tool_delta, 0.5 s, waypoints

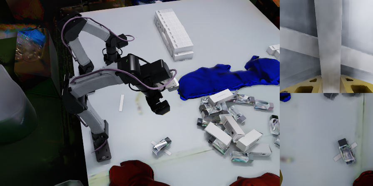R 83 767 545, 46 88 14, 32 -1 -95, 94. L -164 1074 1007, 0 100 -2, 100 0 0, 15. Camera 1086, 0 80 60, 100 0 0

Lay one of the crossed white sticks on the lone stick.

L494502468500501515496
